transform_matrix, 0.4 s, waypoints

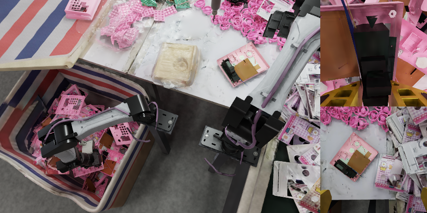R 270 -200 299, 46 2 -89, 0 -100 -2, 94. L -241 422 -330, 11 1 -99, 59 -80 6, 25. Camera -226 -91 863, 30 24 -92, 39 -91 -12
right matrix: 0.889 0.002 0.459 0.270 -0.010 -1.000 0.023 -0.200 0.459 -0.025 -0.888 0.299; gripper: 0.094
left matrix: 0.797 0.593 0.114 -0.241 0.596 -0.803 0.007 0.422 0.095 0.062 -0.994 -0.330; gripper: 0.025

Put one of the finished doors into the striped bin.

right matrix: 0.889 0.002 0.459 0.270 -0.009 -1.000 0.023 -0.200 0.459 -0.025 -0.888 0.299
left matrix: 0.800 0.590 0.108 -0.240 0.593 -0.805 0.004 0.422 0.089 0.061 -0.994 -0.345; gripper: 0.000
